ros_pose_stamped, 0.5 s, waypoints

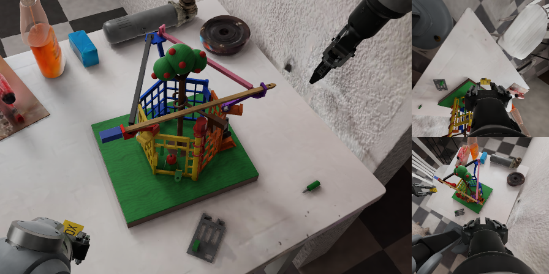R 454 -231 316, 16 22 -96, 54 -83 -10, 19. L 408 242 125, 51 -13 -85, 57 79 21, 35. Camera 66 184 845, 51 -28 -81, -38 -92 8
right_pose: {position: {x: 0.4535, y: -0.2313, z: 0.3165}, orientation: {x: -0.951, y: -0.276, z: -0.111, w: 0.085}}
right_gripper: {position: 0.0188}
left_pose: {position: {x: 0.4080, y: 0.2423, z: 0.1249}, orientation: {x: 0.320, y: 0.907, z: 0.022, w: 0.273}}
left_gripper: {position: 0.0353}

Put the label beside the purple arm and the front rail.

right_pose: {position: {x: 0.4730, y: -0.2693, z: 0.2843}, orientation: {x: -0.940, y: -0.324, z: -0.110, w: 0.008}}
right_gripper: {position: 0.0193}
left_pose: {position: {x: 0.4135, y: 0.2109, z: 0.1627}, orientation: {x: 0.371, y: 0.861, z: 0.045, w: 0.346}}
left_gripper: {position: 0.0000}
